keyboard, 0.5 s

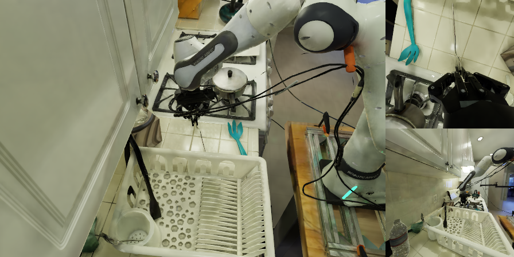R 7 816 746, 11 97 -23, -98 8 -16, 9. Camera 852, 0 75 66, 100 0 0

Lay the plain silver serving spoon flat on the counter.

> a1 x9
